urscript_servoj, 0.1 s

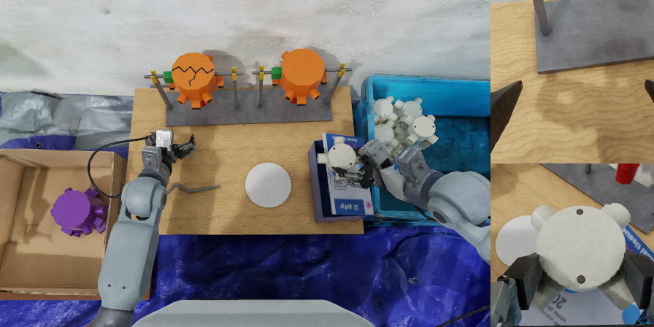R joints 19 -3 -78 126 67 -26 -8, 391 -226 372, 48 46 -75, 69 -72 0, 62. L joints 72 -74 -25 -100 -15 35 -2, 532 224 205, 79 -9 -60, -11 -99 0, 101. Camera 143 1 1184, 28 1 -96, 0 -100 -2
servoj([0.3361, -0.0540, -1.3597, 2.2023, 1.1674, -0.4478, -0.1452]) # right
rq_move(100) # right
servoj([1.2567, -1.2921, -0.4362, -1.7450, -0.2633, 0.6183, -0.0299]) # left
rq_move(0) # left

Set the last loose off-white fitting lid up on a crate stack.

servoj([0.3170, -0.1361, -1.3858, 2.1441, 1.2033, -0.3897, -0.1080]) # right
rq_move(202) # right
